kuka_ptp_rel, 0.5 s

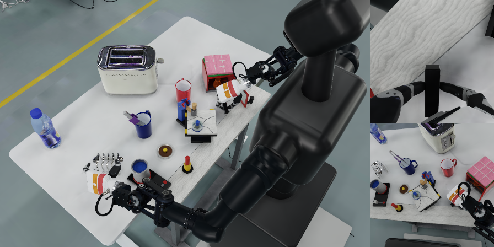R joints 42 -43 7 99 -121 4 -14, 333 -159 39, -3 9 -100, 67 75 5, 17, tips -16 113 202, -18 154 208, -23 117 143, -43 121 142, -62 127 142. L joints -10 20 -91 -67 88 -3 9, 499 400 125, 59 -69 -42, 76 65 0, 89, tips -1 93 182, 5 204 188, 14 135 130, 34 139 128, 53 146 127. Camera -84 644 1135, 37 -46 -81, -78 -63 0

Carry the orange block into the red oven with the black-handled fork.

R: PTP_REL {A1 1.92, A2 -3.52, A3 -2.41, A4 4.82, A5 -6.29, A6 -0.89, A7 8.22}
R: GRIP(0.0)
L: GRIP(94.8)
